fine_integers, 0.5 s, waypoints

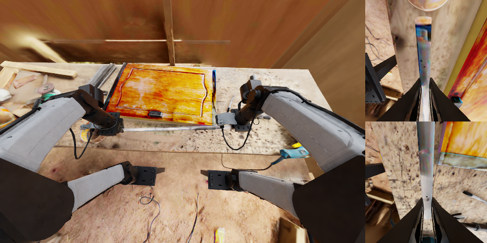R 244 -238 84, 0 -1 -100, 100 8 0, 18. L 201 310 83, 1 1 -100, 100 8 1, 18. Camera 51 -4 568, 40 2 -92, 5 -100 0
24414,-23849,8380,21261,22971,-124,1761,20098,30965,8336,21278,23035,211,1768

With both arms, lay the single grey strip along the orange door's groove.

23952,-23764,8522,21435,22945,-210,0,19563,30760,8338,21345,23095,-83,0
